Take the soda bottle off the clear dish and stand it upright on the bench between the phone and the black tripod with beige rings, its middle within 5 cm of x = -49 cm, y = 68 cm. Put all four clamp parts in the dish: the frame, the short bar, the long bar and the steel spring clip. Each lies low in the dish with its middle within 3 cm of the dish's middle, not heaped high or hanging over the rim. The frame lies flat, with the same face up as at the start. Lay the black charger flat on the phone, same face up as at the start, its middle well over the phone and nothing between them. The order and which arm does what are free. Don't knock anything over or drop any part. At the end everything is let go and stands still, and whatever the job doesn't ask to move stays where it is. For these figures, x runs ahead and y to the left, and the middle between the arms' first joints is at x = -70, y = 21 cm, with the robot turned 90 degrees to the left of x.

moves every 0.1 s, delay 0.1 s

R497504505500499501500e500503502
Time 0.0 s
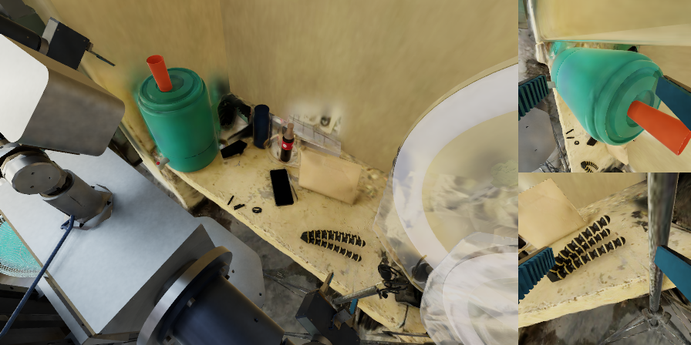C557 R565690271555538575569531434092e474637169 L379618413532582547549443566092e304552329

R490512517499498504500e501513507
R480521533498497507500e502524514
R473526546496495507500e505533520
R470525554495494505500e508539526
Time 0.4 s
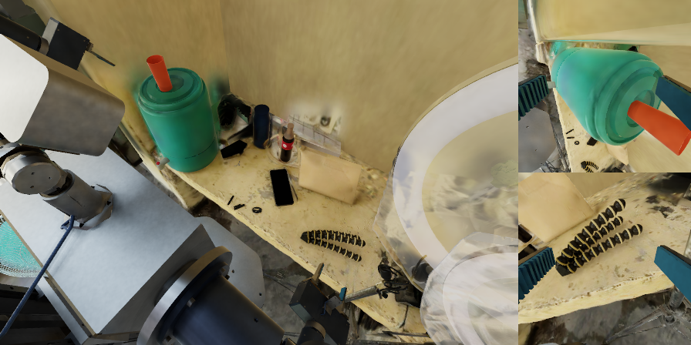C557 R558696282548543577569535437092e475644173 L379618413532582547549443566092e304552329

R471518558495496504500e510541532
R476509558495497501500e512540536
R484497554495499498500e513537538
R491487547497502495500e513532537
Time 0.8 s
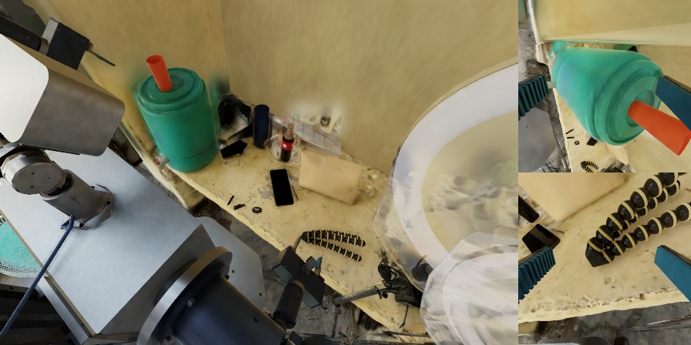C557 R545703306541551576572533439092e479660185 L379618413532582547549443566092e304552329

R496481538499503494500e512525533
R499481527499503494500e510518526
R502486515500503496500e506510517
R502493506e501503507
